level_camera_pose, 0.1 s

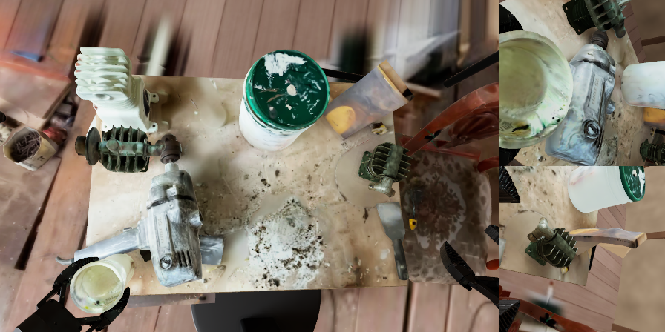R 521 624 -23, -26 59 76, 95 3 30, 105. L -206 727 -113, 52 63 57, 74 0 -68, 82. Camera 859, 11 98 17, 99 -12 0
R630656244474559576595503530105 L448682222552563557574500432082

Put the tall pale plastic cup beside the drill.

L448685221552564556574500432042
